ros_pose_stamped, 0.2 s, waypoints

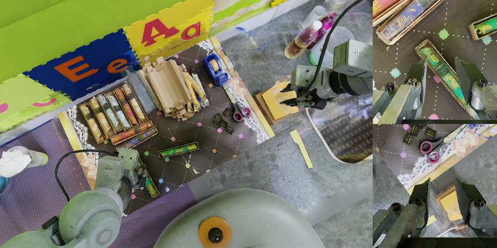R 362 -306 172, 21 27 -94, 83 -56 2, 28. L 381 112 51, 24 -19 -95, -60 -80 1, 31. Camera 321 -17 753, 15 -7 -99, -45 -90 0
right_pose: {position: {x: 0.3620, y: -0.3061, z: 0.1723}, orientation: {x: -0.870, y: -0.461, z: -0.157, w: 0.073}}
right_gripper: {position: 0.0275}
left_pose: {position: {x: 0.3813, y: 0.1115, z: 0.0512}, orientation: {x: 0.938, y: -0.310, z: 0.147, w: 0.055}}
left_gripper: {position: 0.0312}

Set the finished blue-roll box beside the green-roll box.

right_pose: {position: {x: 0.3615, y: -0.3061, z: 0.1718}, orientation: {x: -0.870, y: -0.463, z: -0.157, w: 0.071}}
right_gripper: {position: 0.0285}
left_pose: {position: {x: 0.4149, y: 0.1235, z: 0.0508}, orientation: {x: 0.873, y: -0.461, z: 0.140, w: 0.073}}
left_gripper: {position: 0.0320}
